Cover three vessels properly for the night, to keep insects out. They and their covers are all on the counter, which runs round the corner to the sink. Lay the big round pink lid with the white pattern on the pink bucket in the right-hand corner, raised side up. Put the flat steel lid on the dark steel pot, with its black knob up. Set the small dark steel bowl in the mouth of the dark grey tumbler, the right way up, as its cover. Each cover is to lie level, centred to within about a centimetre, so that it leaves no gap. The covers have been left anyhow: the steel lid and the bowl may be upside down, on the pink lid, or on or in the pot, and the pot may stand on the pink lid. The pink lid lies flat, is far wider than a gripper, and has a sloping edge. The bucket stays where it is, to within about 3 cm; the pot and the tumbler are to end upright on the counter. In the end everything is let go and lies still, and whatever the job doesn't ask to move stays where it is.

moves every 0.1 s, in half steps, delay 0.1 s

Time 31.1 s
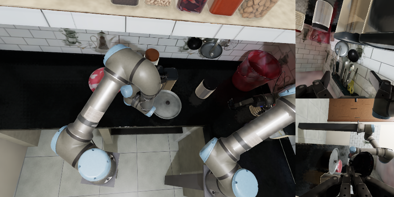C563 R677724352405529485473404489003 L554719414575515564435526571088

R605538477504504470497 L383546598477470511500
R607538476504504470497 L383548598475470511500
R607536476504504470497 L383550596475470511500
R607538476502504470497 L383552594473472513500
R607538476502504468497 L382556590473472515500
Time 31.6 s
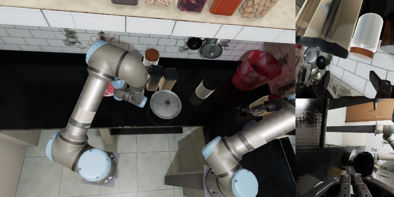C563 R701733347414551489451414487003 L527732435557535574418531548088

R609538476502504468497 L378558582471472518500
R607538474502504468497 L374560575471472518500
R607540474500504466497 L369564565467474520500
R605544475500504464497 L369566559467476522500
R603546475500506464497 L369568553467478524500
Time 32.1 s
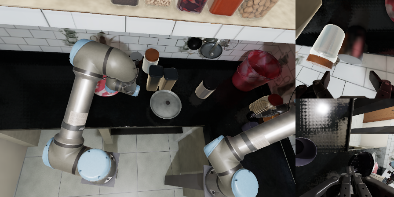C563 R723741342429570492431428488003 L501746450536559572407528524088

R601548473500506464497 L366568551469478524500
R589548473500506464497 L366568549469480524500
R577550476500506466497 L364572547467482526500
R545548484501506478497 L366570545469484526500
R526542491499504488497 L368568543471484526500
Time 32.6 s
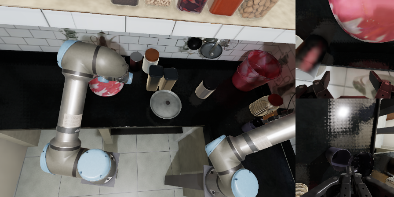C563 R744753337452588496413452491003 L468764462509582556401510501088

R506532496 L397552531479488519500
R502522496 L425536522485492513500
R498510498 L466516510492496506500
R498506498 L484506505
hold
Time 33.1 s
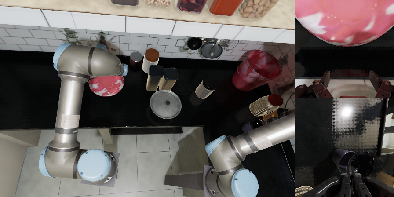C563 R745757336453588495412453492003 L452772467497589546400500494088

hold
hold
R502508502
R506514506
R511524511
R511532513502500502497
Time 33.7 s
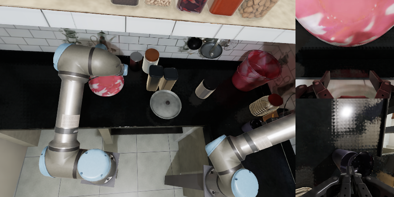C563 R745759336453588495412453492003 L452772467497589546400500494088

R509532510
R506528506
R504518502
R502514502
R500508502
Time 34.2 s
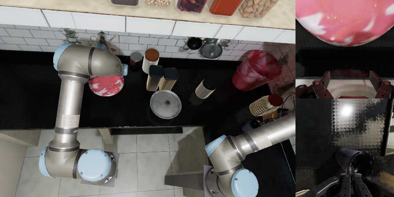C563 R747765338452588496413452492003 L452772467497588546400500494088

R500508502
R500506502
R500504502
hold
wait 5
R498502500500500500516 L500520506
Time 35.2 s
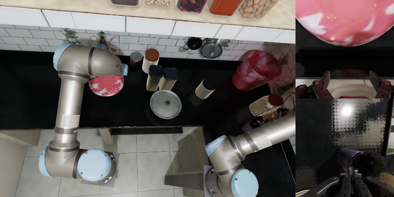C563 R747766338452588496412452492003 L452772467497588547400500494088

R498502500500500500516 L499538510
R502492500500500500516 L499578516
R508480502 L497604516
R518452503 L496604508
R524430503 L498582500
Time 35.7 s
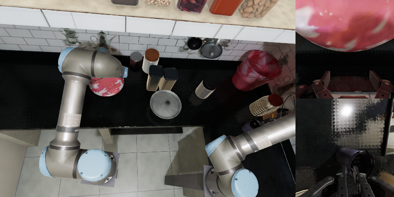C563 R748763338452588496413452492019 L452787471497588547400500494088

R522434501 L500550494
R514452499 L500534496
R508476500 L500516496
R504486500 L500510498
R502496500 L500506498
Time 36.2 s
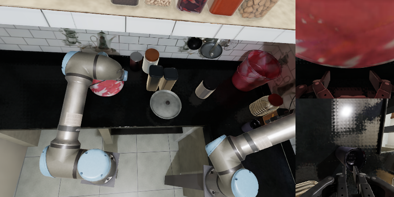C563 R751754338452588496413452492019 L452794470497588547400500494088

R502496500 L500506498
L500508496
L500508496
L500504498
hold
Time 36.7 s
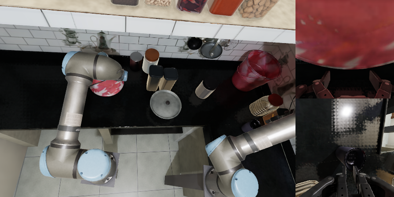C563 R751753338452588496413452492019 L452794470497588547400500494088

hold
hold
R485498515500502502540 L500502498
R467498528500504506540 L500502494
R427494558499510514540 L499500488
R398492575497514520531 L501500482
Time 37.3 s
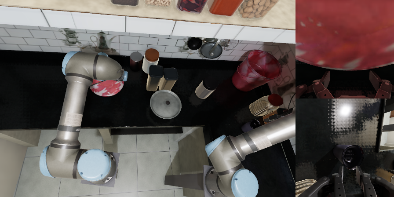C563 R746753343449586497414449494047 L452795469497589546400500494088

R372488589495518524518 L503496478
R370488587493518524505 L503494474
R366484583491518524500 L504492460
R364482581489518525500 L503492448
R360480573487520527500 L505492438
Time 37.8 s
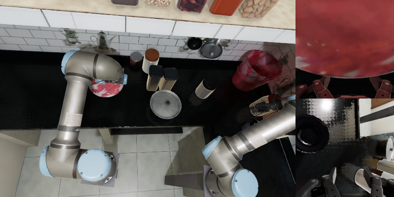C563 R716749362434575501425434509065 L452795460497589546400500494088

R359480569485520527500 L505494438
R357478563481520527500 L505494436
R355476560481518527500 L505494436
R353474554477520527500 L505494436
R352474548475520529500 L505494436
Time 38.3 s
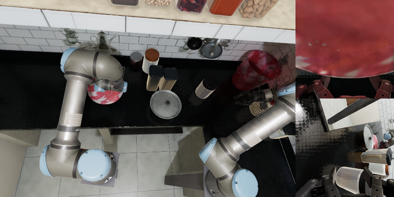C563 R684744377420559503444422529065 L453795445497589546400500494088

R350474540471520530500 L505494436
R348476536471520530500 L505494436
R345476526467520530500 L505494438
R345478520464522532500 L505494436
R344482506460524532500 L505494436
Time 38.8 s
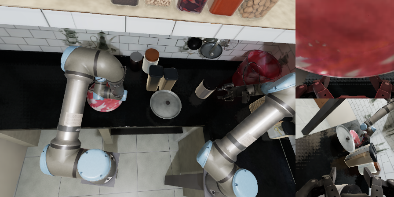C563 R649738384408540505470423556065 L454795430497589546400500494088

R344486498458524532500 L505494436
R345494480454526534500 L505494436
R348502470452526535500 L505494436
R355512449452528533500 L505496436
R361518441454526530500 L505496436
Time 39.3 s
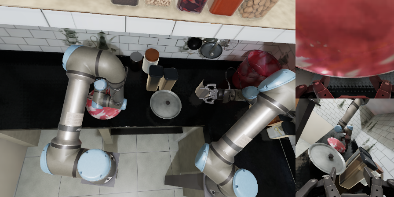C563 R618737380403520513499442581065 L455795416497589546400500494088

R366522427458528530500 L505496436
R370524423460526530500 L505498434
R372522417461526528500 L504500432
R372520417461524526500 L504500432
R370516419461524526500 L504500432
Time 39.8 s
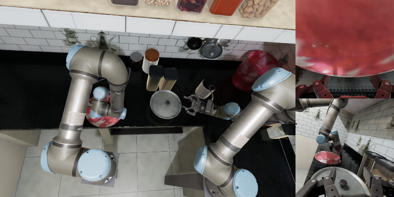C563 R585742362405503532530477593065 L456794399497588547400500494088

R368514421459524526500 L504500432
R366512423455522528500 L503500436
R366510423453520528500 L503500440
R368520423448518531500 L503500450
R370528421444516531500 L504500454
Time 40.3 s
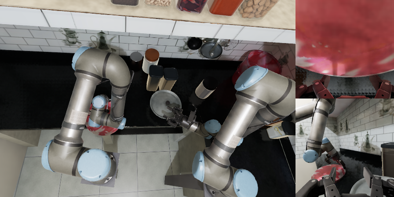C563 R557745346411497546546513588065 L457794386497588547400500494088

R376546418436514533500 L502498468
R382556418434514533500 L501498474
R392576417432512534500 L499498486
R400584419434512533500 L499500490
R408598425436512535500
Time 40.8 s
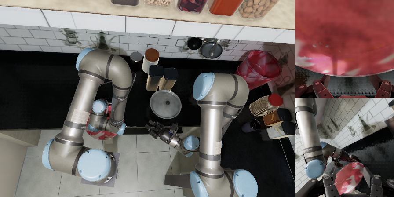C563 R528759326418502557543569559065 L457794380497588547400500494088

R410604427438512535500
R409610437440512541500
R407612443440512545500
R400604457445510551500
R396596467449510555500
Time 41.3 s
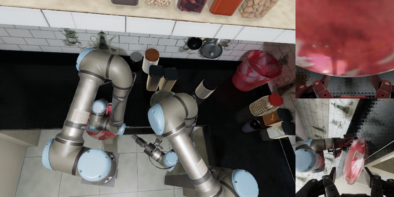C563 R506782312423504563517597515065 L457794380497588547400500494088

R415560492468506538500
R438532509483504519500
R475508515
R488502505
R502502498
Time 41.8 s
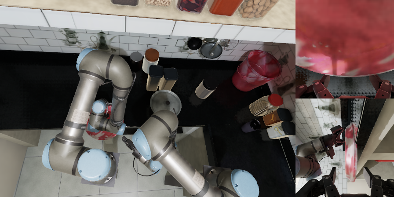C563 R493790313424500565500600500065 L457794380497588547400500494088

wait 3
R487502511 L497486516
R471502524 L494470532
R444500547 L473432559500498500500
R427498562 L456404574500496498500
R429498560 L440382585502494498500
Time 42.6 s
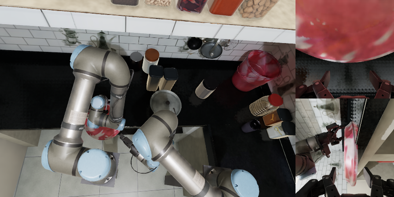C563 R485791320424500565501600500065 L453784388497589546400500493088

R444498547 L440382585502494500500
R467498528 L453410564502494500500
R479496519 L466434548
R492498506 L485470521
R496498504 L495484512
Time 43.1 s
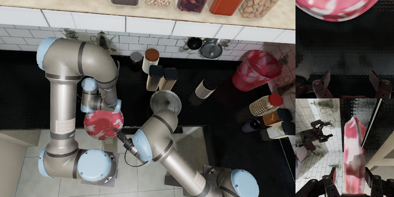C563 R477791327424500565500600500065 L443766401495588547401500489088

hold
hold
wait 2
R500498500500500500460
R500498500500500500460
R500498500500500500460
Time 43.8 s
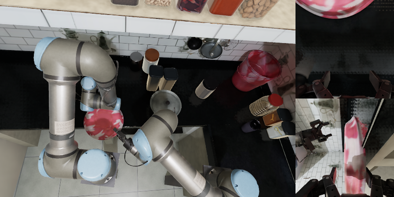C563 R477790327424500565500600500046 L443765401495588547401500489088

R500500500500500500460
R500500500500500500467
R500500500500500500467
R500500500500500500467
hold
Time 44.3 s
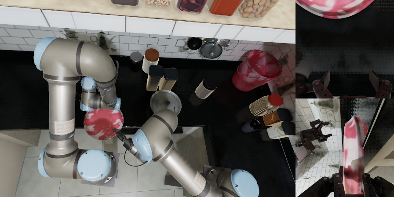C563 R477791327424500565500600500033 L444765401495588547401500490088

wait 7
R500482500
R500464500
R512422505
R524398509
R528404509
R522432507
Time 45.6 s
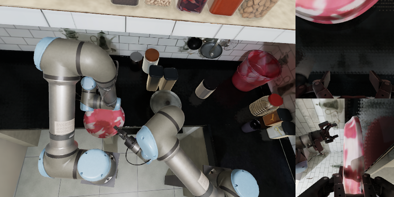C563 R481774328424500565500600500033 L444765401495588547401500490088

R512470503
R506488502
hold
hold
R520492505502506502490
R540486508504512504490
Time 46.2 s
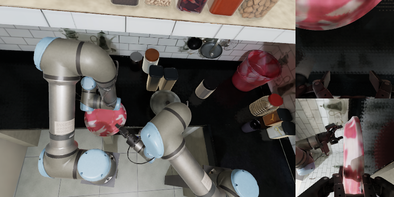C563 R483770328425500566500600500033 L444765401495588547401500490088

R589468515510528505490
R623454518514536507490
R653446506514544509490
R656448496513544511490
R657454478511546513490
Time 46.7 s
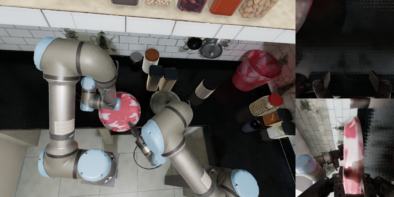C563 R510760330446488583495599510033 L444765401495588547401500490088

R657460472509544514490
R659464474507546512490
R661464486503548512490
R659458510501550510490
R654454530498550508490
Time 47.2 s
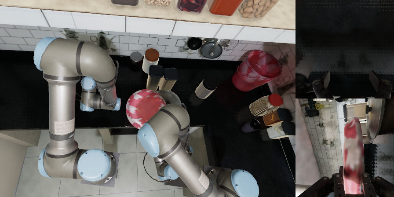C563 R546751327482481596490598518033 L444765401495588547401500490088

R649446552498550504490
R643442561498548502490
R642440565498546500490
R641438563498544498490
R643440557498544498490
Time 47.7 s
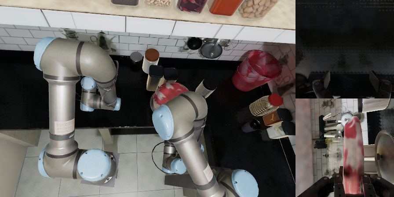C563 R580738340519482597496598519033 L444765401495588547401500490088

R647440552498544498490
R649444546498544498490
R652446542498542498490
R652450538498542496490
R654452536496540496490
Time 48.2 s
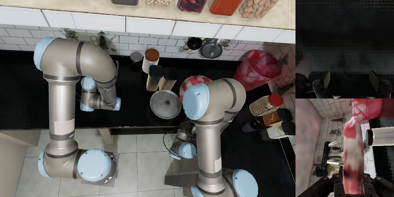C563 R614725351550483585504598517033 L444765401495588547401500490088

R654456534496538498490
R656458534496538498490
R656464538496534498490
R654466542494532498490
R653472552494528500490
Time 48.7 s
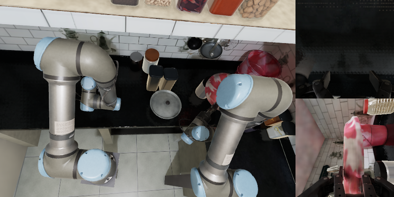C563 R649717359572485568510599511033 L444765401495588547401500490088

R651474558496526500490
R648478568496520500490
R644478573496516500490
R637480585496510502490
R633484591496508504490
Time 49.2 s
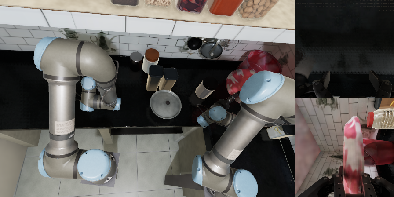C563 R680712373582488556510599506033 L444765401495588547401500490088

R627486600496504504490
R624488604494502504490
R618490610494498504490
R616492616496496506490
R610494620496494508490
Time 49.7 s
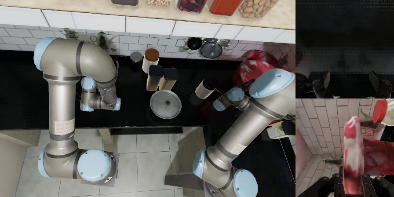C563 R708708396583493555507600502033 L444765401495588547401500490088

R606494623496492508490
R600492623496490508490
R598494621496488508490
R566512581498492506490
R536530540
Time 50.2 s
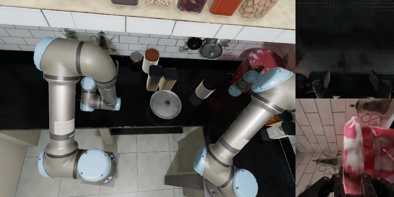C563 R734707426579500562500600500033 L444765401495588547401500490088

R508528508
R504510504
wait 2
R500510504
R498520506
R498536508
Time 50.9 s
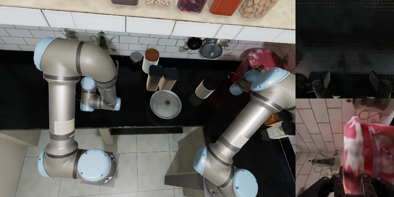C563 R735712427579500562500600500033 L444765401495588547401500490088

R498544508
R498542506
R498534504
R498524500
R500520500
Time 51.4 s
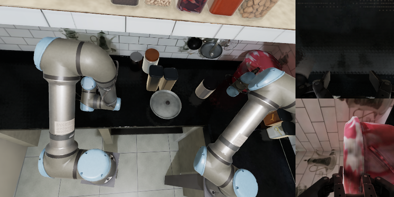C563 R734720428579500562500600500033 L444765401495588547401500490088

R500512500
R500510500
R500504500
R500504500
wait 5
R500502500498500500540
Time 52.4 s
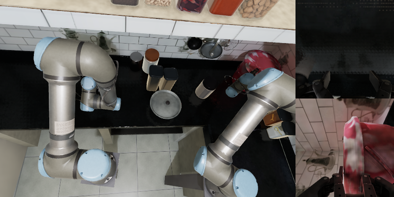C563 R734721428579500562500600500033 L444765401495588547401500490088

R500502500498500500540
R498502498500500500540
R498498498502500500540
R498498498500500500532
R498498500500500500519
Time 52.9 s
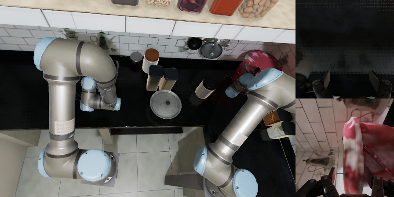C563 R734722428579500562500600500081 L444765401495588547401500490088

R496498498502500504506
R494494496506500506500
R483496487527500521500
R475494481546500534500
R469496478560500545500
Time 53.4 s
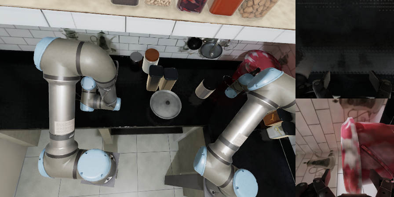C563 R731722426579500562488598514087 L444765401495588547401500490088

R471494479559500547500
R479498485561500547500
R487498489561500547500
R492502492561500547500
R492506492561500547500
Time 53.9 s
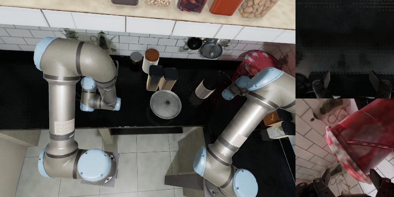C563 R727723422579501562456570556087 L444765401495588547401500490088

R492504494561500547500
R494504494561500547500
R492506494559500547500
R494506494558500545500
R494504496544500536500
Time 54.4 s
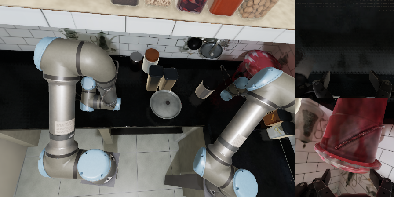C563 R726724421579500562440522577087 L444765401495588547401500490088

R496504496529500525500
R498502498513500511500
R500496500506500504500
R500496502
hold
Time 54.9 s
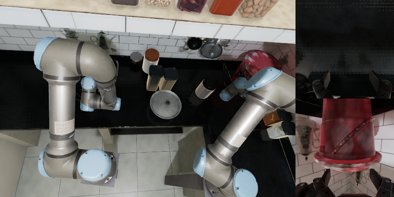C563 R725724421579501562438500579087 L444765401495588547401500490088

hold
R506498506
R513496509
R527498521
R535500526
R540502530
R535502526
R535504524
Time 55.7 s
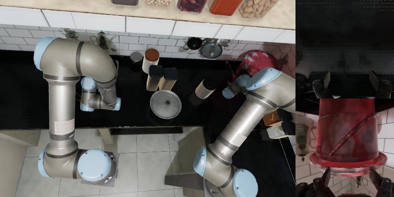C563 R731724426579500562438500579087 L444765401495588547401500490088

R535502526
R533502526
R531502524
R523504517
R514504509
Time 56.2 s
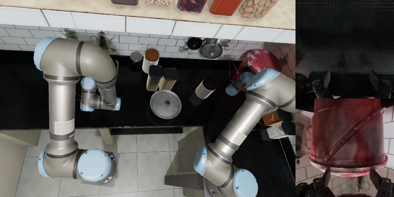C563 R739724431579500562438500579087 L444765401495588547401500490088

R506504504
R502502502
hold
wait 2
R489502491
R477502479
